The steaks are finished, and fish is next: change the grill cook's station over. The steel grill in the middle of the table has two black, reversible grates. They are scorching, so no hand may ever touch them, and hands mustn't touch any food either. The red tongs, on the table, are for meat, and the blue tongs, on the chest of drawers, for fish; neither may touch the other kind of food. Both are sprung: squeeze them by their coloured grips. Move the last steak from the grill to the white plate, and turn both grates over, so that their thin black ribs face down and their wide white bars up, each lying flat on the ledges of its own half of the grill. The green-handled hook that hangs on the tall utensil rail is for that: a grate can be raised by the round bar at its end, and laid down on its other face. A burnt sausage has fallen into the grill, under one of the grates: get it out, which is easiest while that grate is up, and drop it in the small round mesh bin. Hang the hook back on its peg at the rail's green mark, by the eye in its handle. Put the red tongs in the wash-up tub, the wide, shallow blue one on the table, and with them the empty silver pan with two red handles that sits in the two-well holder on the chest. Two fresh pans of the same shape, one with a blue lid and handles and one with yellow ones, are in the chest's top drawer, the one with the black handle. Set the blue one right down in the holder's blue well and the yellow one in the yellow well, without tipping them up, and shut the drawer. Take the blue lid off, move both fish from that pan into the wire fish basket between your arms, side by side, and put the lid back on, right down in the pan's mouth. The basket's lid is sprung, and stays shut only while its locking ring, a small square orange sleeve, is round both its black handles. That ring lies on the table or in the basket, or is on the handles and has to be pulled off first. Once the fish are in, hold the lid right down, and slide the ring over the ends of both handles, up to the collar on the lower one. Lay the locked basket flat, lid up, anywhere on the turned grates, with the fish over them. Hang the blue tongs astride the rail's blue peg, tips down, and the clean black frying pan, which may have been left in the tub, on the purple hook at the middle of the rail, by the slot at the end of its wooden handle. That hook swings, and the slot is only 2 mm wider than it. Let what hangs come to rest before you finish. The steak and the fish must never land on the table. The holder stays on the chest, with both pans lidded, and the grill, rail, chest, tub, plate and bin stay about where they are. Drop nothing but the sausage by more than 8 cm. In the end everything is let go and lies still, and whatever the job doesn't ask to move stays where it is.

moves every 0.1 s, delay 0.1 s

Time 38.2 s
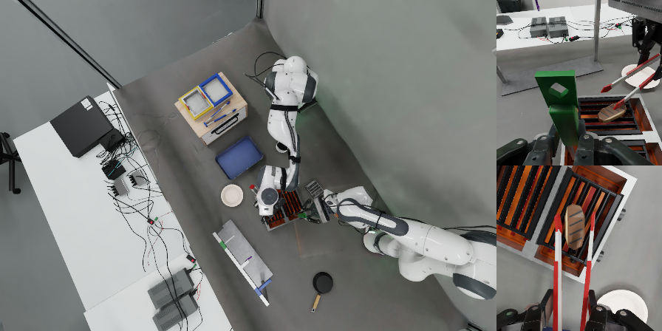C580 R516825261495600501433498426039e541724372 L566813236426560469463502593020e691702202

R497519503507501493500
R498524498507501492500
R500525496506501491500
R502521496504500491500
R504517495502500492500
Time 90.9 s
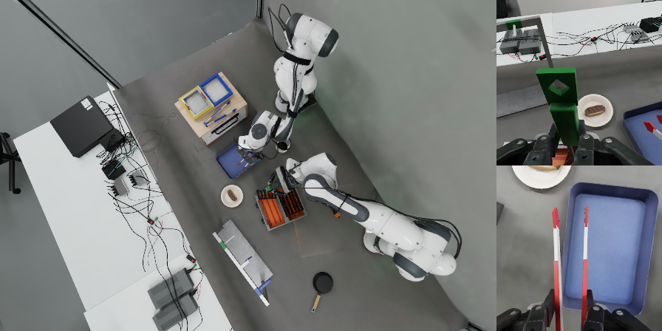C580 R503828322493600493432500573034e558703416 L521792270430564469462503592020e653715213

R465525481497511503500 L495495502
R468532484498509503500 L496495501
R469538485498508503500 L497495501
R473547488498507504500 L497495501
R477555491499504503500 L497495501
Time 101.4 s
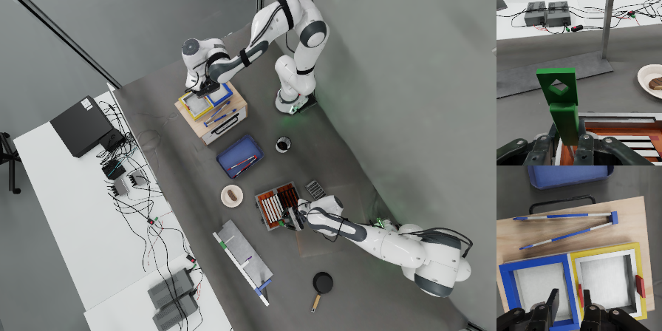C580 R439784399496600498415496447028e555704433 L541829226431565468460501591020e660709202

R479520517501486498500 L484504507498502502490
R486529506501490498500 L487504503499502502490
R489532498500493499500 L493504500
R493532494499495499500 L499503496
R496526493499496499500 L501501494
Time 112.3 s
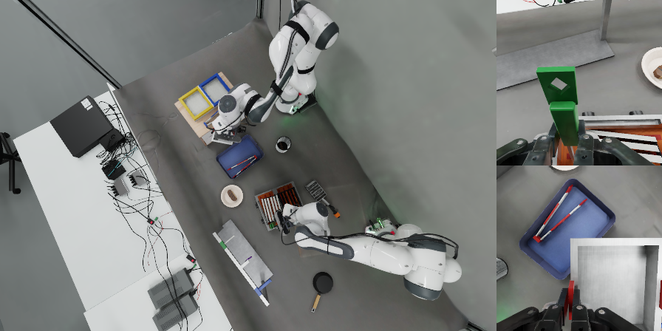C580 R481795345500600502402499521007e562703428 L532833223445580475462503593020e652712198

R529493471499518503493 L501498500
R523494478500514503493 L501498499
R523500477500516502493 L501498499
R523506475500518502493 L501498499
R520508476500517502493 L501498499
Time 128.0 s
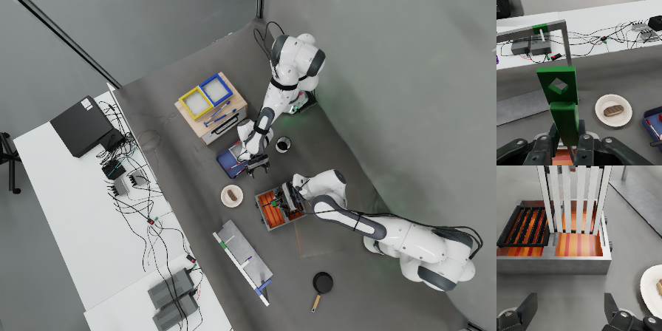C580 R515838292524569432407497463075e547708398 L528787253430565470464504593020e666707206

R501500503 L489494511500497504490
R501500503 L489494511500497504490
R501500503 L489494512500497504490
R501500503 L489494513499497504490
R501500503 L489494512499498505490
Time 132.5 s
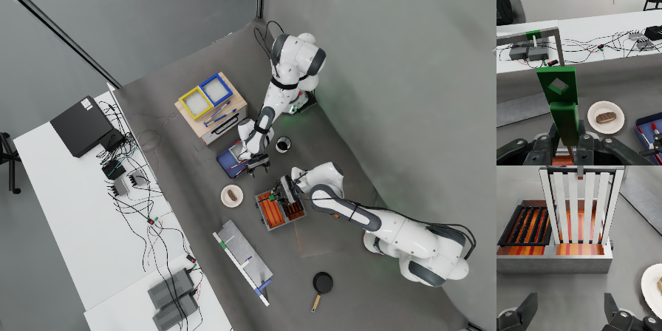C580 R516838293524570432407497463075e547707399 L525787259428561468461502592020e661709208

L501510500
L502508500
L502505500
L502504500
L502503499
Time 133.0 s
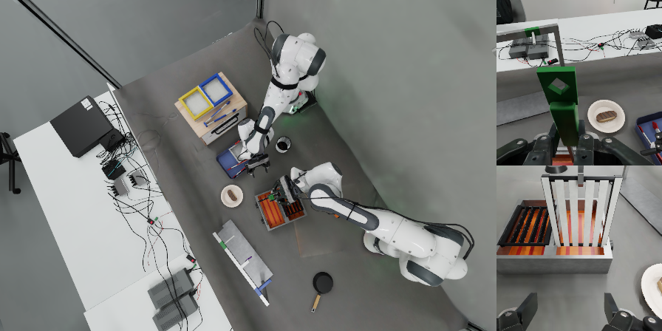C580 R516838293524570432407497463075e547707399 L525789259428562468461502592020e660710208

L502503499
L502503499
L501503499
L502503499
L501503500
L501502500
L501502500
L501502500
L501502500
L501502500
L501502500
L501502500
L501502500
L501502500
L501502500
L501502500
L501502500
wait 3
L505501490
L509502480
L513502470
L516500463
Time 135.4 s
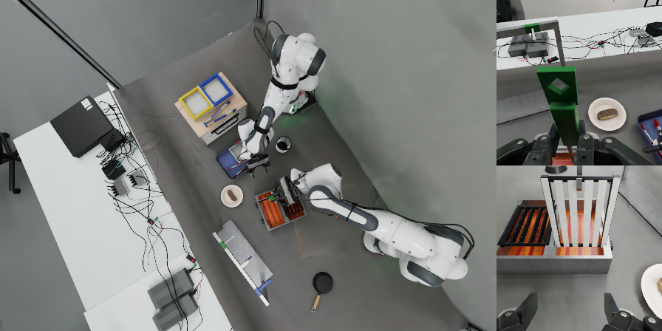C580 R516838293524570432407497463075e547707399 L525792256428563469462502592020e662709207

L519501458
L521502456
L522509456
L522515458
L518511469
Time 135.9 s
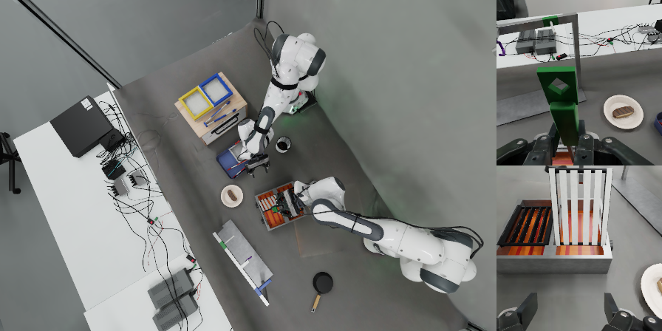C580 R516838293524570432407497463075e547707399 L531797241428562469462502592020e668706204

L516516473
L514519475
L510514482
L509517484
L507518487
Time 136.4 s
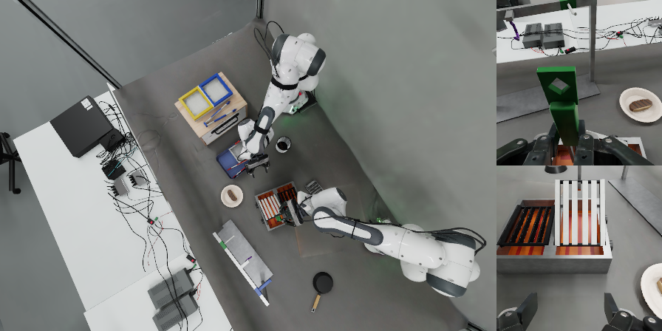C580 R516838293524570432407497464075e547707399 L535807232429563468461503592020e670706203

L506520490
L504522492
L501524495
L498525496
L496527498
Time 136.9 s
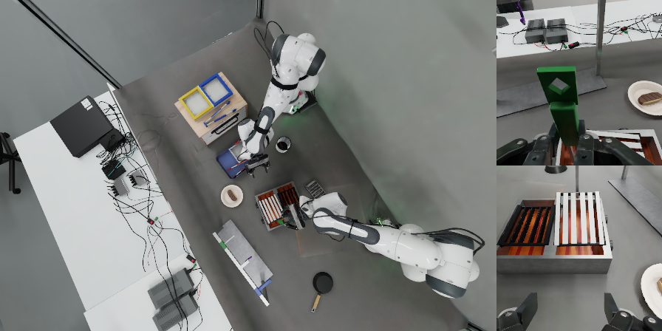C580 R516838293524570432407497463075e547707399 L539815228428562468461503592020e668706202

L495528499
L494528501
L494527502
L493526504
L492525504
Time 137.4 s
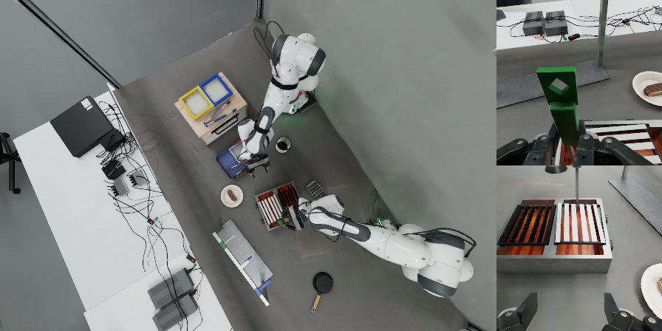C580 R516838293524570433407497463075e547707399 L540826227428562469462502593020e662708202

L491517503
L490509502
L488501502
L488497501
L488495501
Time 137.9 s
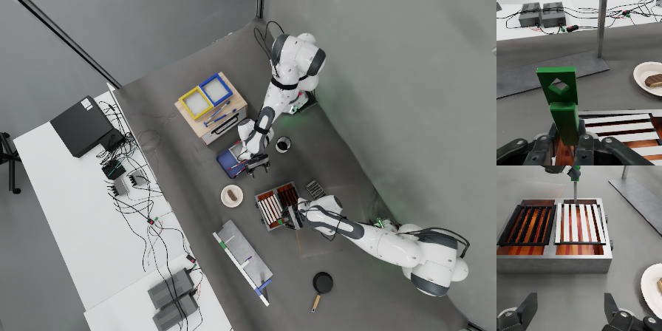C580 R516838293524570433407497463075e547707399 L540831227429564470462502593020e659710202

L489496501
L491496496
L494495490
L495495486
L498495484
L500495484
L500495489
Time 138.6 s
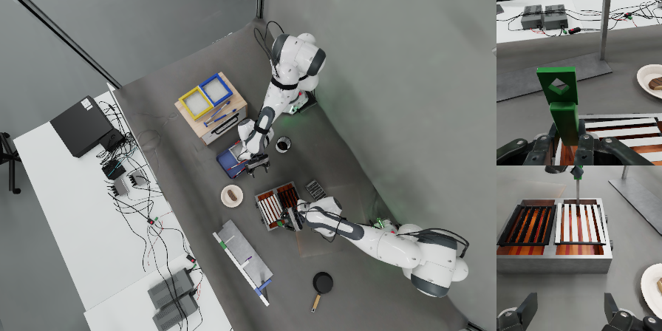C580 R516838293524570433407497463075e547707399 L540832224429563469462502592020e659710201

L501493490
L502492490
L502491489
L503490488
L502489490
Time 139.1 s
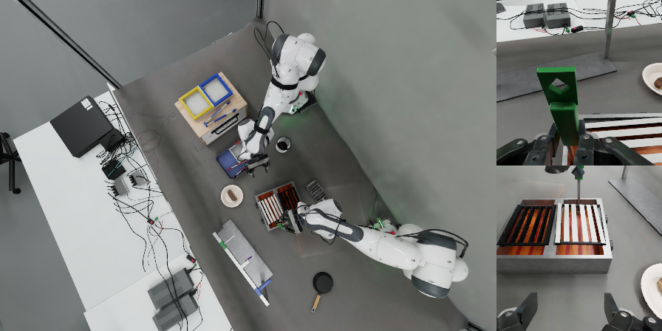C580 R516838293524570433407497463075e547707399 L540833221429563469462502592020e659710201

L502488492
L502488494
L501489494
L501489494
L501489494
L501489494
L501489494
L501489494
L501490494
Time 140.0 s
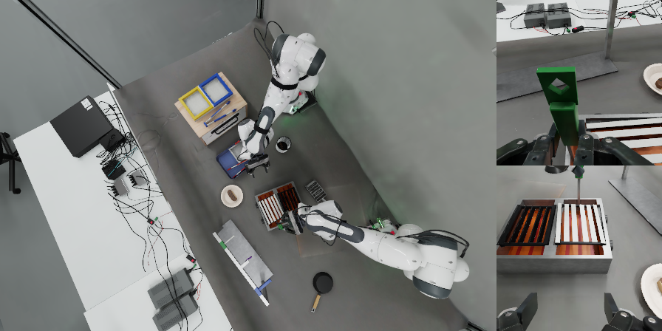C580 R516838293524570433407497463075e547707399 L540832221429563469462502592020e660709201

L501492494
L501495495
L500499495
L500501495
L500502495
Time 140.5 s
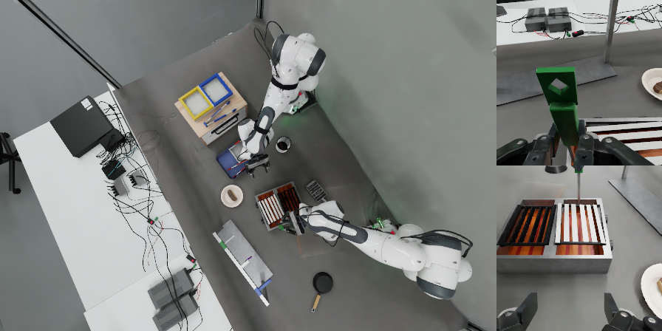C580 R516838293524570433407497463075e547707399 L541829220428562470462501592020e662708201

L500502495
L500502495
L500502496
L500501499
L500501503
L500500507
L500499511
L499499514
L498500516
L497500517
L496501517
L495501518
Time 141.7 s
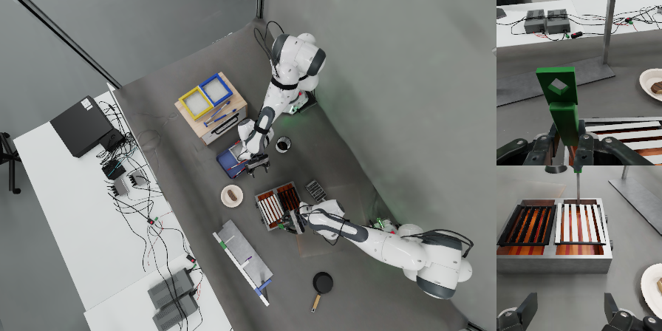C580 R516838293524570433407497463075e547707399 L541829222427561469462501593020e662708201

L494501519
L494502518
L494502516
L494503514
L494504513
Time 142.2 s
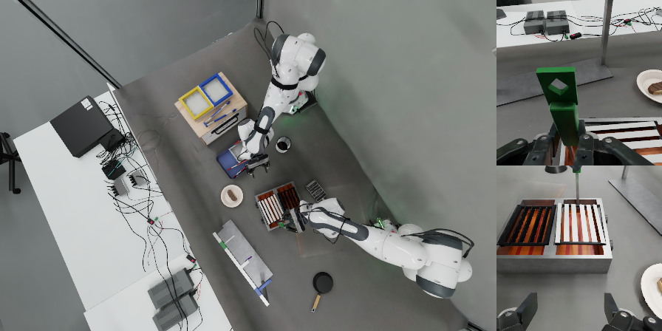C580 R516838293524570433407497463075e547707399 L541828224427561469462501593020e662708201

L494504513
L495504513
L495504513
L495504513
L495504513
L495504513
L494505512
L495506509
L496508504
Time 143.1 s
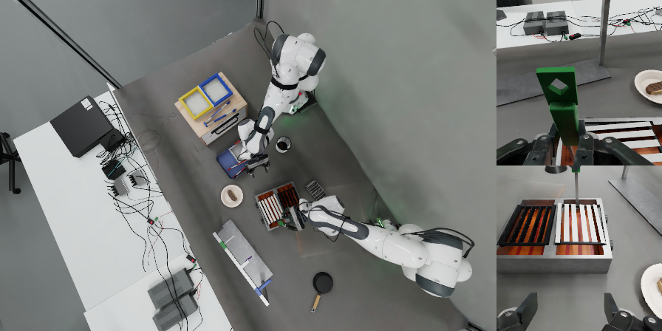C580 R516838293524570433407497463075e547707399 L540827226427561469462502592020e662708202

L497509501
L497508500
L497507500
L496507501
L496507501
L497507501
L497507500
L497507500
L497507500
L497507500
L497507500
L497506500
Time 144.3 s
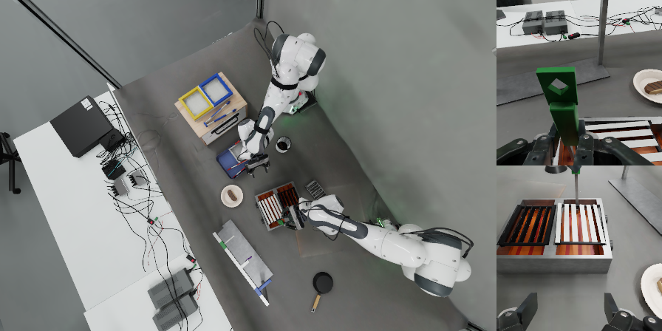C580 R516838293524570433407497463075e547707399 L540828227427561469462502592020e661709202

L498505500
L498503500
hold
hold
hold
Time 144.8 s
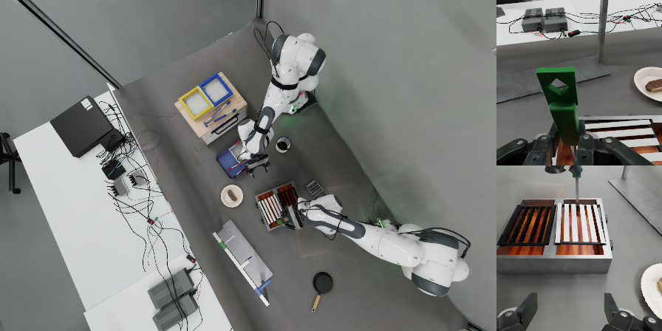C580 R516838293524570433407497463075e547707399 L539829227428562468461502592020e659709202

hold
L499496499
L499494499
L499491499
L499489498
L500488498
L501486498
L502485498
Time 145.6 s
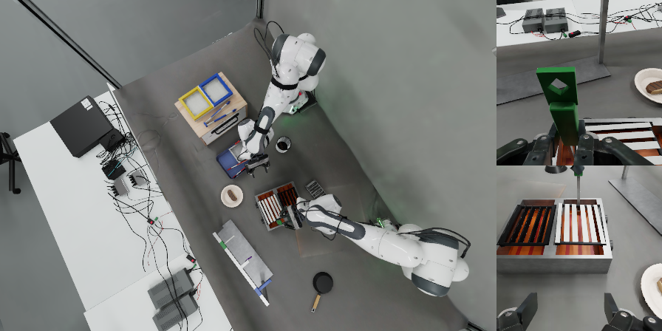C580 R516838293524570433407497463075e547707399 L538828227429562468461503592020e659709202

L503483499
L504481499
L504480499
L505480499
L505481499
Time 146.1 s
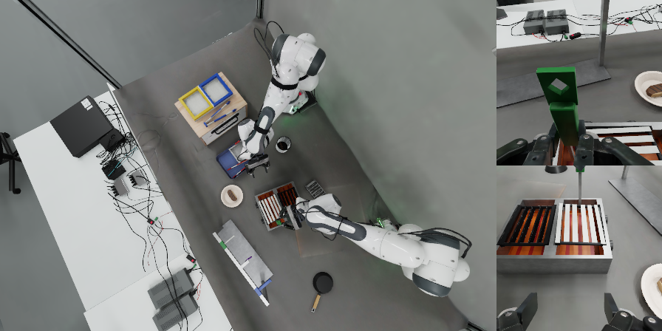C580 R516838293524570433407497463075e547707399 L537825226429562467460503592020e660709202

L505482499
L504483500
L503485500
L501486501
L501487501
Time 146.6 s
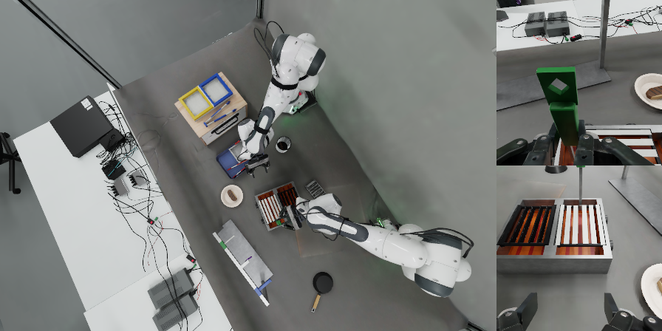C580 R516838293524570433407497463075e547707399 L537823226429562467460504592020e661708202

L502488501
L503488501
L503489501
L503489501
L503489501
L503489501
L503489501
L503489501
L503490501
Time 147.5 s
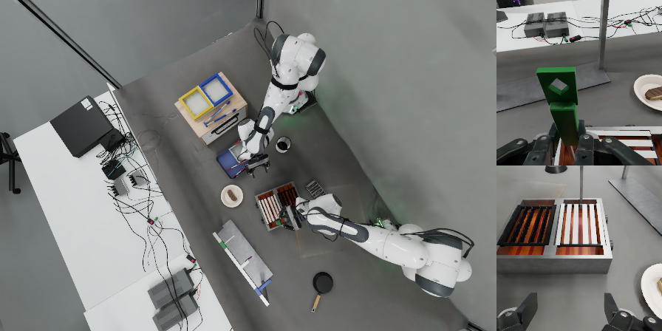C580 R516838293524570433407497463075e547707399 L536822226429562468461503592020e662708202

L504494501
L504497501
L504501501
L503503500
L503504500
